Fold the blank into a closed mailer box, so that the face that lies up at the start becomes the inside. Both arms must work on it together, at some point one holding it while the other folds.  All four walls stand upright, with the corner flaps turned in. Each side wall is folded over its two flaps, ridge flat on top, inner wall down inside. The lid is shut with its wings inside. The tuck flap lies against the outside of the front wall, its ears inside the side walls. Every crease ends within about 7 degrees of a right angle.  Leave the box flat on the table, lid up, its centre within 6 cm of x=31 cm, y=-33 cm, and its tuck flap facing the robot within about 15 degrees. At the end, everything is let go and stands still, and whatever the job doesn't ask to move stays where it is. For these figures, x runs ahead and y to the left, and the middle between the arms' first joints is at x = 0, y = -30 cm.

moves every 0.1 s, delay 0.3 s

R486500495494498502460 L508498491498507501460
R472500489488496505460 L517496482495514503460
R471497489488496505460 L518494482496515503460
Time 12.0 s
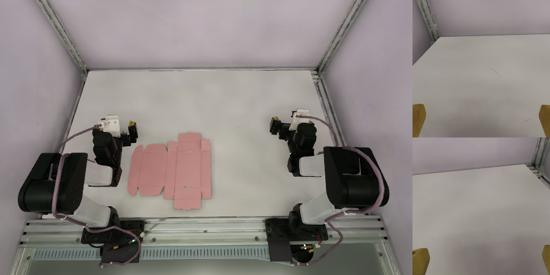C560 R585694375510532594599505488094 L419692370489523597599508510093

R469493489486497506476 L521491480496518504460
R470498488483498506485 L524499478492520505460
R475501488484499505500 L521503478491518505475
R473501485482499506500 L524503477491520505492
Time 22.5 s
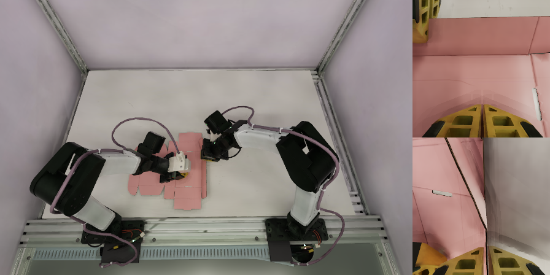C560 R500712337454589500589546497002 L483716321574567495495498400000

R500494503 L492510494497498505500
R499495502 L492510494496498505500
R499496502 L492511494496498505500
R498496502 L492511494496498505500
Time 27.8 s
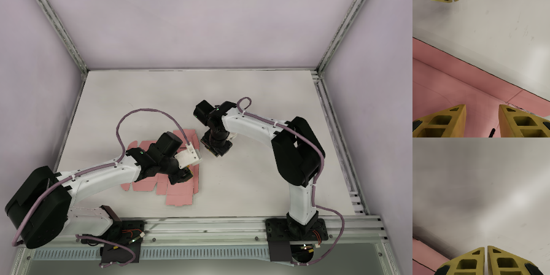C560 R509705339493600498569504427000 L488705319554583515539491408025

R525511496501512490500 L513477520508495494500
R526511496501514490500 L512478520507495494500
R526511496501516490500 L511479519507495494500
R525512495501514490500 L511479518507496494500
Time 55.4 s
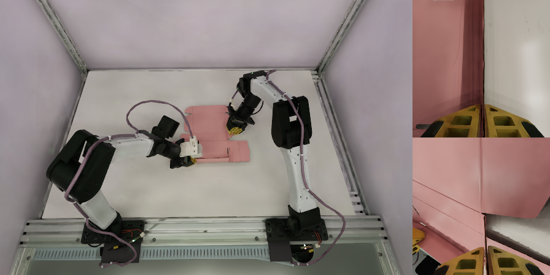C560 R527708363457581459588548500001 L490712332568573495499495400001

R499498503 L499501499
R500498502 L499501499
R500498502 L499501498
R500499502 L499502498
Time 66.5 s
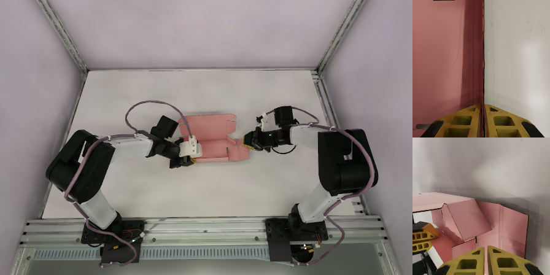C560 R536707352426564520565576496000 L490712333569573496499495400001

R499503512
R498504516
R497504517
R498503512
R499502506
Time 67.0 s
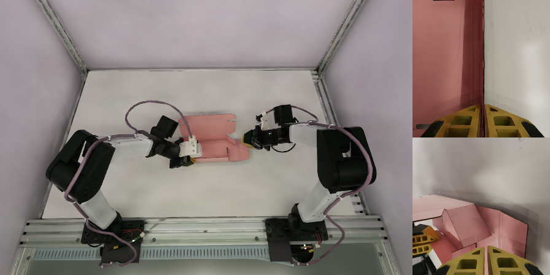C560 R536707354426564519565576496000 L490712333569573496499495400001

R492502500
R485503497
R480503495
R476505492
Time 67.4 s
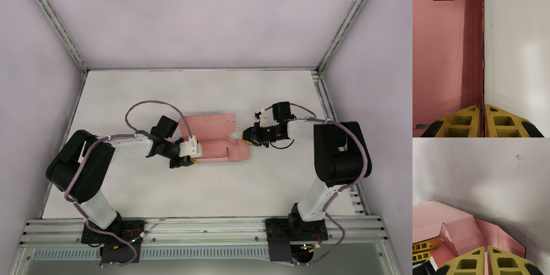C560 R536708357426564519565576495000 L490712333569573496499495400001

R479506489
R481505489502502498500
R483502491504503498500
R483498492505503498500
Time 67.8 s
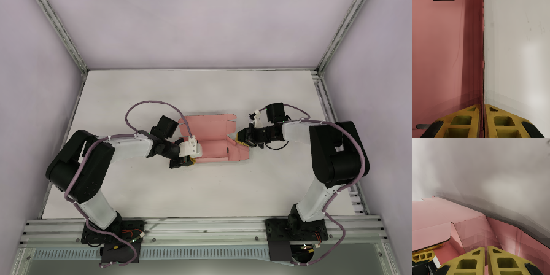C560 R529709354424563516564577496000 L490712333569573496499495400001

R489496496506504498500
R494493502507504498500
R499494503506504499500
R500496503505503498500
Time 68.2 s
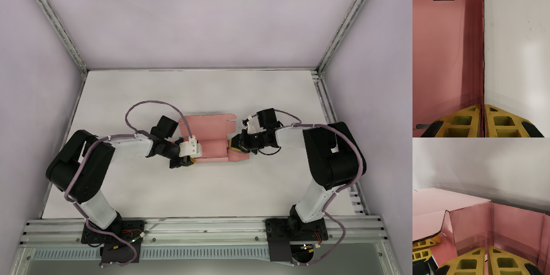C560 R523710350425564514564577495000 L490712333568573496499495400001

R512490500505503497500
R523485496506502496500
R533481492505502495500 L500499501
R539485487502501494500 L499499501500500498500
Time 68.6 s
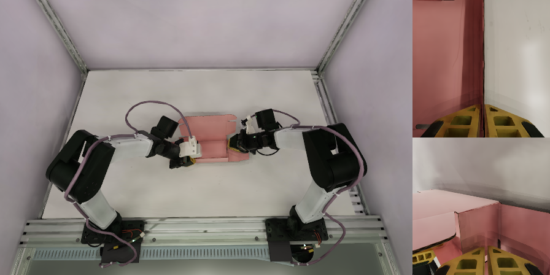C560 R523710350425564516564577495000 L490712333568573496499495400001

R537494480499499493500 L499498501
R531500475497498493500 L500498501500500497500
R525502475497497495500 L501497500500501496500
R516502479497497496500 L501497500500501496500
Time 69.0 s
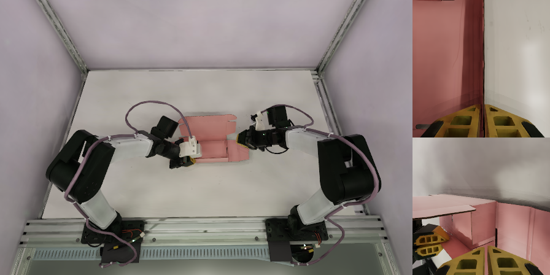C560 R533702351428565524566575498000 L490712332568573496499495400001

R514503480497497497540 L501496501500501496500
R512503481497497498540 L502496502501501495500
R512501483498498498535 L502496502501501495500
R510500484499498498511 L502496501501501496500
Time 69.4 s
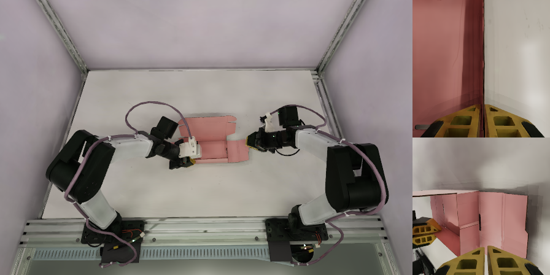C560 R539702347430568522569572497015 L490713332568573495499494400001

R509499484499498499506 L502496501501501497500
R509501485 L501497501
R509501485
R507501485498498499500
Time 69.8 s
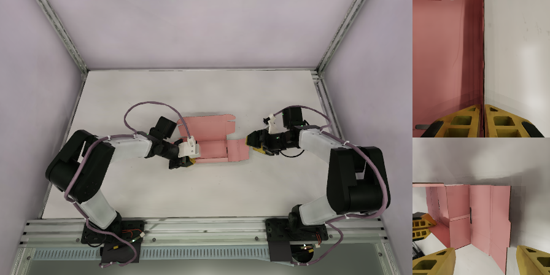C560 R543701346431569522570571498049 L490712332571571495499494400001

R503501486498498500500
R501501487
R500501489
R500501489
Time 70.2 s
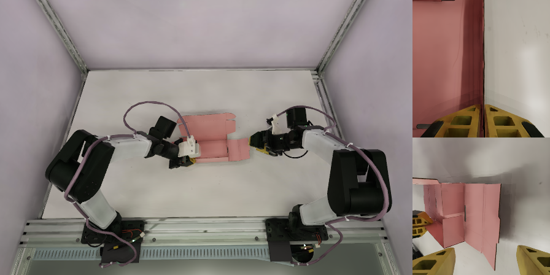C560 R545701345432570522571570498050 L490712332572570495498495400001

R500501490
R500501490
R500500492
R500500494
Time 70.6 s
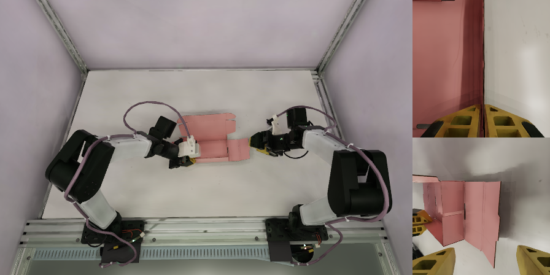C560 R545701344432570522572570498050 L490712332572570495498495400001

R499500497
hold
hold
hold
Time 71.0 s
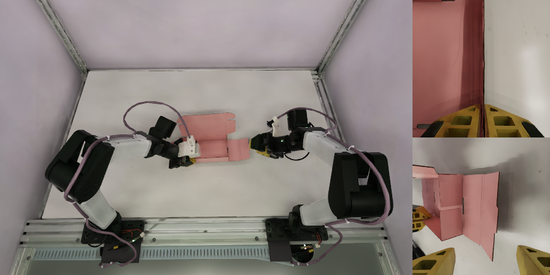C560 R546701343432570521572570498050 L490711332572570495498495400001

hold
R498503499
R497506498
R495509497500501500500
R495509499501502500500
R493508502502503500500
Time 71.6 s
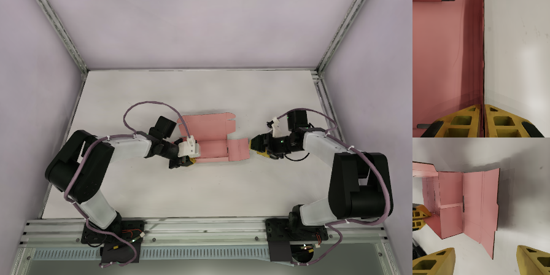C560 R546702341432570519571570497050 L490711332572570495498495400001

R493507505504503499500
R495503509504502499500
R498500511505502499500
R495499512505502498500
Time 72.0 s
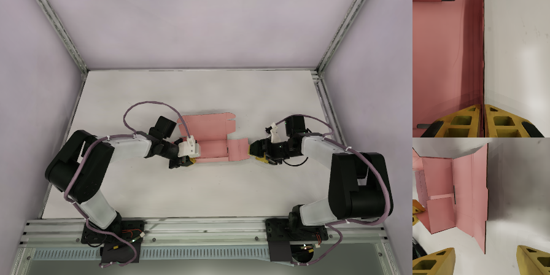C560 R544705338431570517571571494050 L490711332572570495498495400001

R490499511504502498500
R487500510504502498500
R487500510504503498500
R488500511504504497500
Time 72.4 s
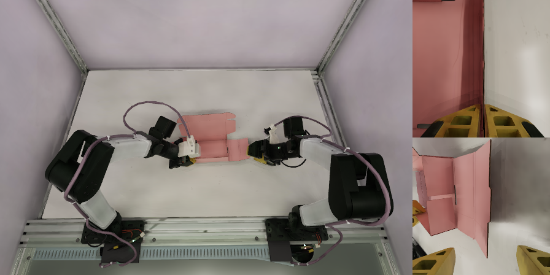C560 R543706338431570518570571495050 L490711332572570495498495400001

R488500513504504497500
R493500514504504497500
R498500514504504497500
R501496513505505497500
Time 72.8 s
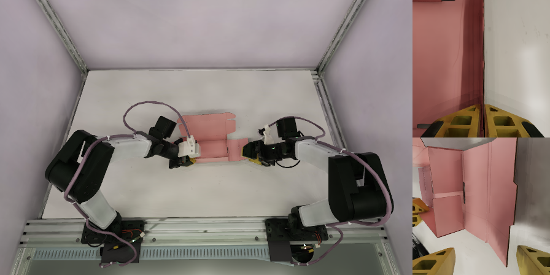C560 R538706337430569517570572495050 L490711332572570495498495400001

R501491513506505497500
R499486513507505497500
R497485513507505497500
R494486512506506497500
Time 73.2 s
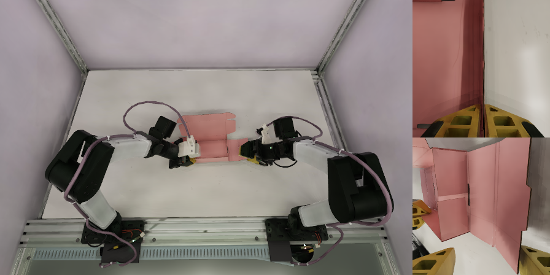C560 R536705337430569518569572494050 L490711332572570495498495400001

R493487512506506496500
R490487513506507497500
R488488515507507497500
R486491516506507497500
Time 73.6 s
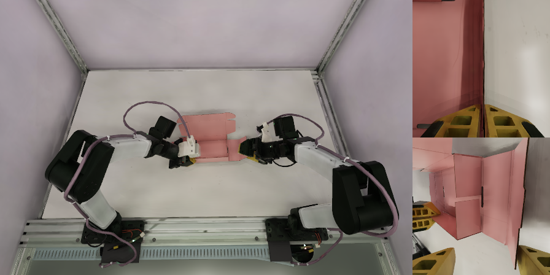C560 R534701338430568522569572496050 L490711332572570495498495400001

R485493517506507497500
R491494518506506498500
R496494519507506499500
R502496520507506499530
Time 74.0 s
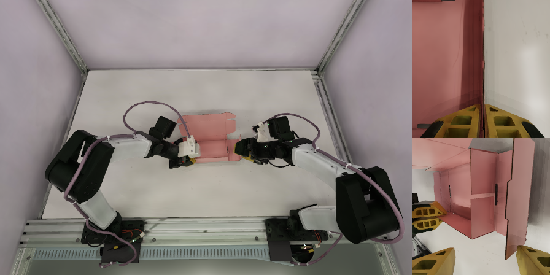C560 R529699336432570523570571495050 L490711332572570495498495400001

R505499519507505499530
R507510517506505498516
R509520516506504498500
R507526515505504498500
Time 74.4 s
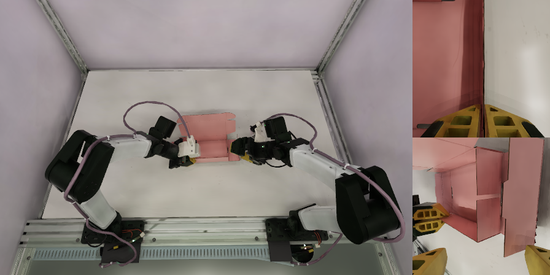C560 R528699337432569524570571495079 L490711332572570495498495400001

R503526515505503498500
R500514516507502499500
R499504518508502499500
R499499518508502499500
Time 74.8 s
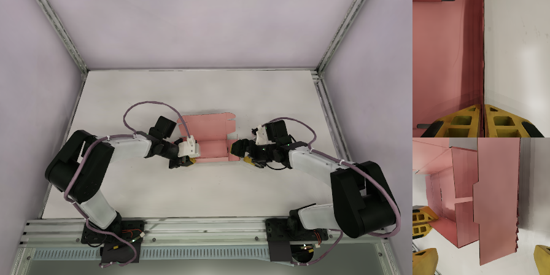C560 R531705337433570524571570492079 L490711332572570495498495400001

R500500516507502499500
R496501514506502499500
R491501514506502498500
R488501512505502498500
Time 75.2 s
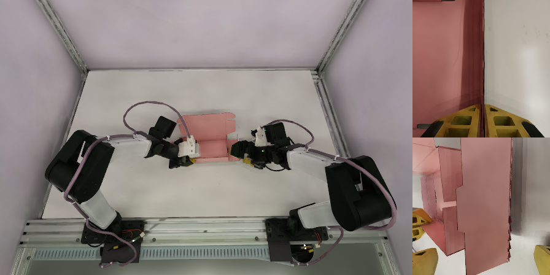C560 R530707338433569525570571493079 L490711332572570495498495400001

R486501511504503498500
R486500512503504499500
R486500513503504499500
R490499514504504499500
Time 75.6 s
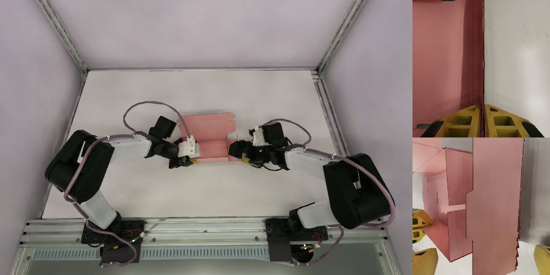C560 R528707338432569526571571496079 L490711332572570495498495400001

R494497515504504499500
R498493515504504499500
R498489514503503499500
R498485515505505499500
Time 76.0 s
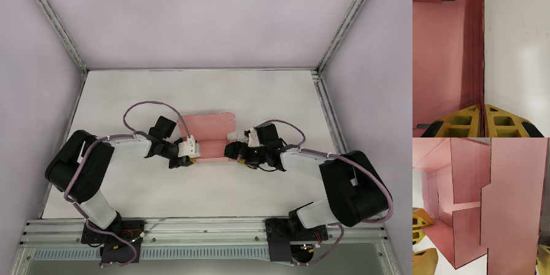C560 R525708338433569525571570496079 L490711332572570495498495400001

R498481516506506499500
R496477517508508499500
R494475517508508499500
R492476517508509499500
